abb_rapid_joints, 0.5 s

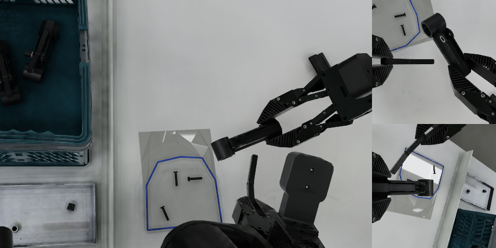R joints -57 -31 63 -52 -7 -12 77, 484 -132 144, -21 57 -79, 94 33 0, 30. L joints -54 20 -91 -104 107 13 73, 363 -90 129, 44 -19 -88, -27 -96 8, 9. Camera 295 193 846, 26 -25 -93, -6 -97 24
T_ROB_R: MoveAbsJ [-56.6,-30.8,63.3,-52.5,-7.1,-11.7,77.4], vmax, fine, tool0;
T_ROB_R: g_MoveTo 29.9;
T_ROB_L: MoveAbsJ [-53.7,20.3,-90.5,-104.3,107.5,13.4,72.9], vmax, fine, tool0;
T_ROB_L: g_MoveTo 8.5;

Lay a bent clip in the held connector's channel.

T_ROB_R: g_MoveTo 0.0;
T_ROB_L: MoveAbsJ [-68.8,39.5,-91.5,-112.6,85.7,36.7,29.3], vmax, fine, tool0;
T_ROB_L: g_MoveTo 0.0;
